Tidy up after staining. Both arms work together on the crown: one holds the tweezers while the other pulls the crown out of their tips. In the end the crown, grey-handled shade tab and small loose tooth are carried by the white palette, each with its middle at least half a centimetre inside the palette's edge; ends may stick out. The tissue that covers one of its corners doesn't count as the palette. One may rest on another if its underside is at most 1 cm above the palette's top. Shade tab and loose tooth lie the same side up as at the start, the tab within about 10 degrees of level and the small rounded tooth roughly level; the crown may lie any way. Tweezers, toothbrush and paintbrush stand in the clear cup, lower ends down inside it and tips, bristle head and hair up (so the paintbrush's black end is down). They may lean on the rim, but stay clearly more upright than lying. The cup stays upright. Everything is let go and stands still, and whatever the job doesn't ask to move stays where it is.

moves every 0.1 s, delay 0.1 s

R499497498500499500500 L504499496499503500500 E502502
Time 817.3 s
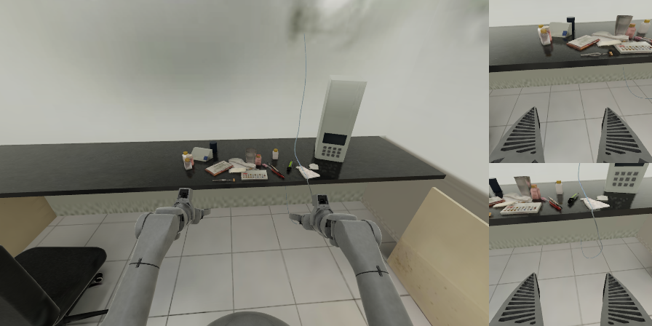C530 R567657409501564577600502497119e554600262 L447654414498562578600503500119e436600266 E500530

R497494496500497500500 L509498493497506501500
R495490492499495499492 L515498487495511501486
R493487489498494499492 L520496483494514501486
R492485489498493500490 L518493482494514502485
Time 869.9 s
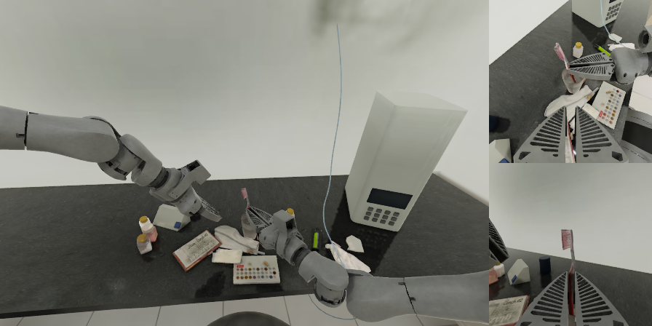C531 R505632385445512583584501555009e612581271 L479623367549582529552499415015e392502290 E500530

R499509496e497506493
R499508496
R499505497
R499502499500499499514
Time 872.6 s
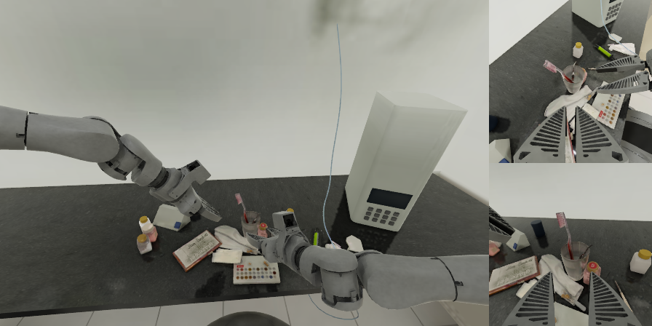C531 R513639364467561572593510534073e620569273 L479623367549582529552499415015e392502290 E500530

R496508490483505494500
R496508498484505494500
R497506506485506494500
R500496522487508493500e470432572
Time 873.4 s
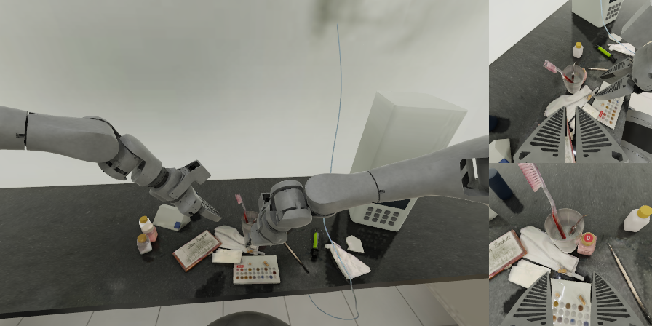C531 R513649360489592538599506513073e602548306 L479623367549582529552499415015e392502290 E500530

R497511506484506494500e460482525
R495509509488504495500
R496511507490503496500
R496511503494502498500
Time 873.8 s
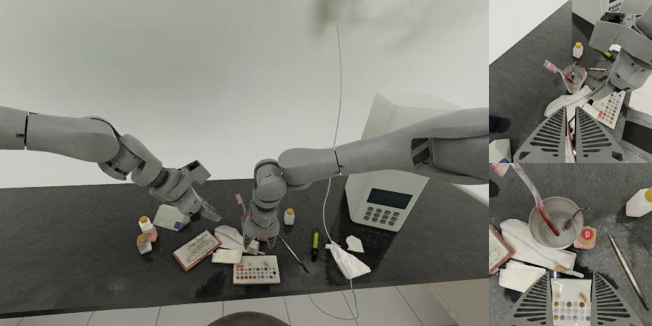C531 R513654361498598517600501504073e590543315 L479623367549582529552499415015e392502290 E500530

R497511501e486489506
R497507499e492487505
R496496507
R497497505
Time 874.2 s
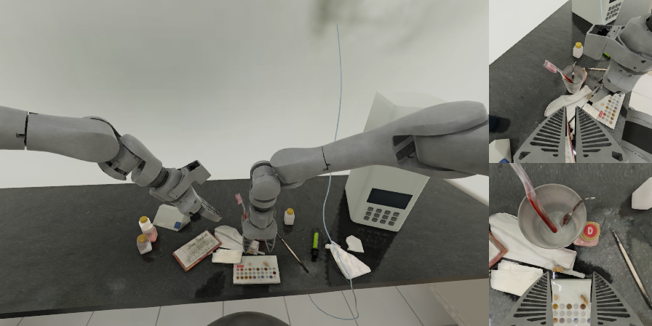C531 R513658361500599513600499503073e585542317 L479623367549582529552499415015e392502290 E500530

R497499502
R497499502
R497499502
R498499501
hold
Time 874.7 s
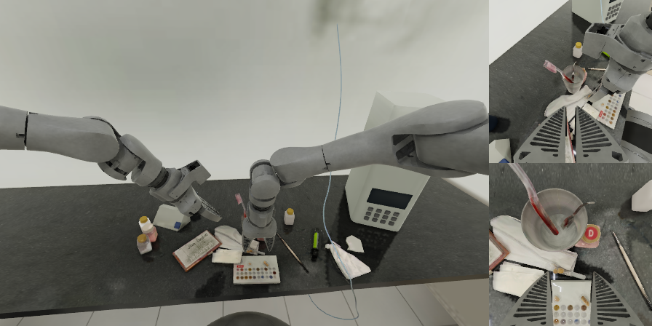C531 R513658361500599514600500503073e584541317 L479623367549582529552499415015e392502290 E500530

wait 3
R499502500
R499504500
R499507500500501499500
R500509500e492494503
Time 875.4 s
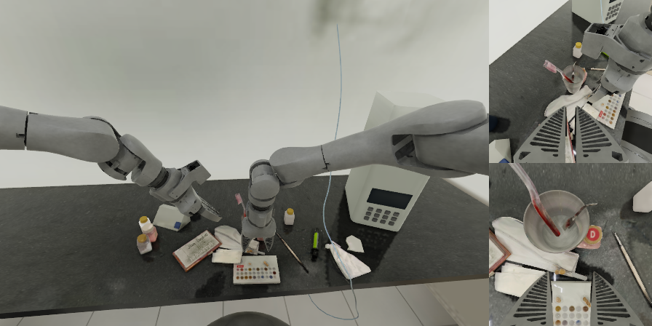C531 R512658362500599514600500503073e584541317 L479623367549582529552499415015e392502290 E500530

R501507499e493491503
R500502503
R500504502
R502507500
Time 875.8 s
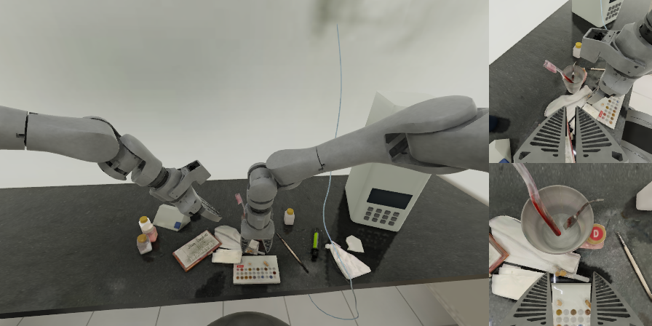C531 R512660362500599514600500502073e582540318 L479623367549582529552499415015e392502290 E500530

R502506498
R502506498
R502506499e497496501
R502506499e497495501
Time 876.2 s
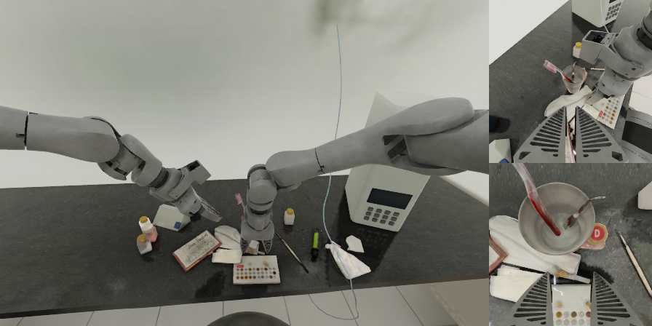C531 R512662361500599514600499502073e581540318 L479623367549582529552499415015e392502290 E500530

hold
R501501501500501500495
R502501500500501500495
R502501500500500500495
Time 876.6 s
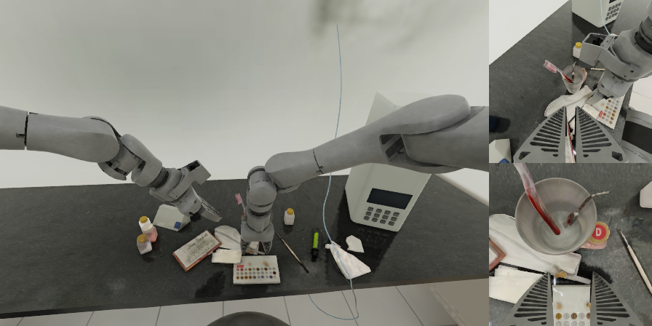C531 R512662362500599514600500502070e580539318 L479623367549582529552499415015e392502290 E500530

R502501499500500500495
R501501499500500500495
R501501500500500500495
R500500500500500500495
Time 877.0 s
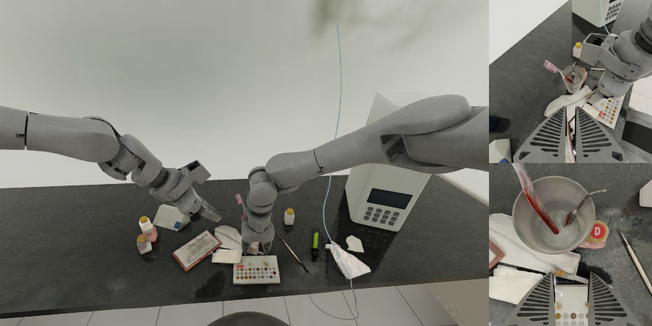C531 R512663362500599514600500502062e581539318 L479623367549582529552499415015e392502290 E500530

R500500500500500500495
R500500500500500500495
R500500500500500500508
hold
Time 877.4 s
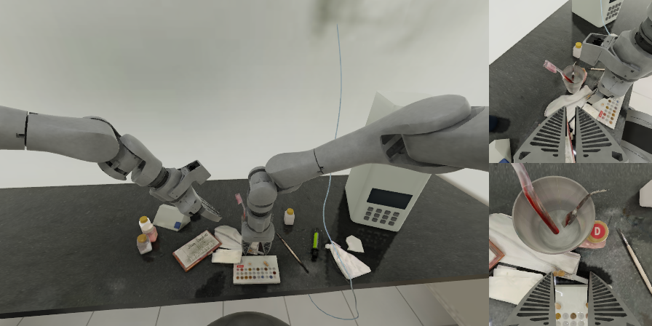C531 R512663362500599514600500502061e581539318 L479623367549582529552499415015e392502290 E500530

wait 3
R500498500
R500496500
R500493501
R500491501
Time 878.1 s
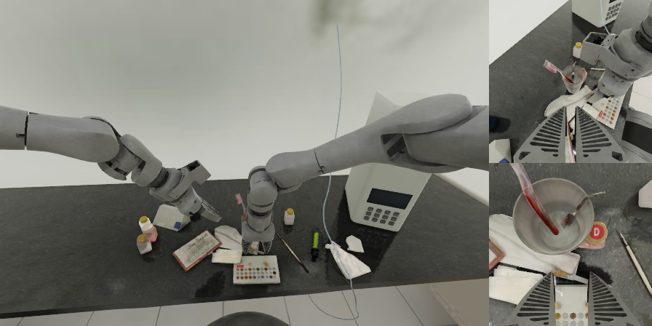C531 R512662362500599514600500502061e581539318 L479623367549582529552499415015e392502290 E500530

R500489500
R500489499
R502489496500499500500
R504490494500497500500
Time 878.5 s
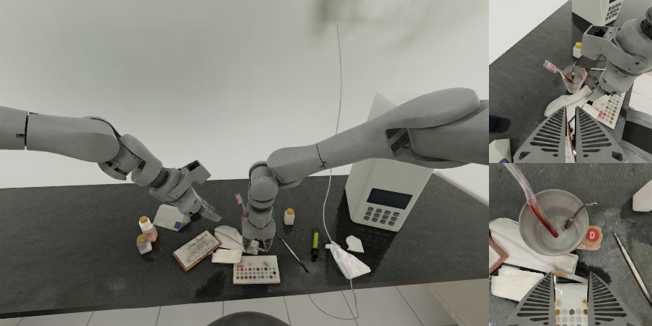C531 R513658362500599514600500502061e582537318 L479623367549582529552499415015e392502290 E500530

R507494492500493500500
R511498491500489500500
R511500488499488500500
R511500488499489500500e508486498
